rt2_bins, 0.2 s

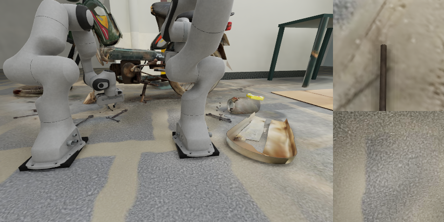R 329 -306 312, -1 1 -100, -2 -100 -1, 78. L 513 199 25, 17 10 -98, 51 -86 0, 34. Camera -646 -98 403, 93 -11 -35, -12 -99 0

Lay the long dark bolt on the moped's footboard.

0 128 128 128 128 128 128 0 128 129 125 128 128 127 164
